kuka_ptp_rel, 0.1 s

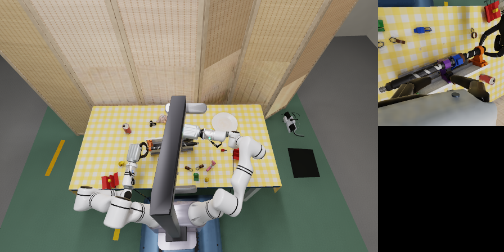R joints 70 -59 1 -76 -117 66 36, 404 -33 309, -4 43 -90, 16 89 42, 31, tips -7 73 133, -6 127 140, -14 89 85, -32 88 81, -51 93 79. L joints -21 -90 -13 -101 77 79 21, 409 185 195, 42 -72 -55, 85 10 52, 22, tips 13 73 133, 16 119 139, 20 86 84, 37 87 77, 56 94 73. Camera -163 -44 1365, 53 -3 -85, -5 -100 1

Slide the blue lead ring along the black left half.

R: PTP_REL {A1 1.20, A2 -0.27, A3 -0.09, A4 0.57, A5 -0.43, A6 -0.22, A7 0.34}
R: GRIP(28.7)
L: GRIP(0.0)
